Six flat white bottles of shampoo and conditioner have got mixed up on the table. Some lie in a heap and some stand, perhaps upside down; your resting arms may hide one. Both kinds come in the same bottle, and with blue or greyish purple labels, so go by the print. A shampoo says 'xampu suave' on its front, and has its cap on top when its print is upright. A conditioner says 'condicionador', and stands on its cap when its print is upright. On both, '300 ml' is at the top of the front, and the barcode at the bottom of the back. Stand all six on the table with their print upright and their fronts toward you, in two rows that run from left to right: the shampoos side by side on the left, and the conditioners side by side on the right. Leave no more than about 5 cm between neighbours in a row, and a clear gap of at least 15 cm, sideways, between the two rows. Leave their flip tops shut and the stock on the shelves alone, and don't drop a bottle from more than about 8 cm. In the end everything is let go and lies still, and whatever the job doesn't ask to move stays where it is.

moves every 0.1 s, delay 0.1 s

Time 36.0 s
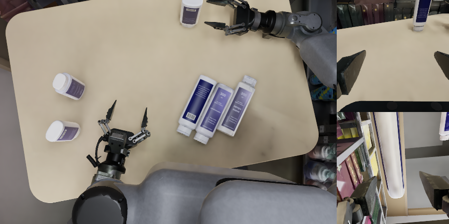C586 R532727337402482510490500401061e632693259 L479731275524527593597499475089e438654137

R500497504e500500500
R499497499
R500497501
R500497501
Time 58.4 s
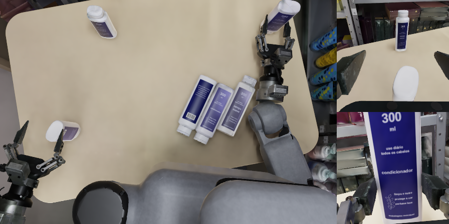C586 R586736337512500599599501488058e605729176 L429702260524526593597499475089e461636131

R501504501e508499504
hold
hold
hold
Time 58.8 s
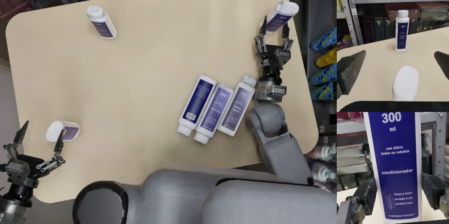C586 R586738337512500599599501488058e606729177 L429702260524526593597499475089e461636131

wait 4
R500501500500500500516
R500501500500500500516
R500501500500500500514
R500500499500500500506
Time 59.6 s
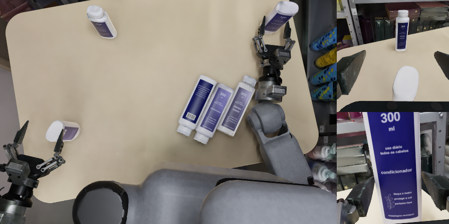C586 R586738337512499599599501488069e606729177 L429702260524526593597499475089e461636131

hold
hold
hold
hold
R498500489 L499499503500502505472
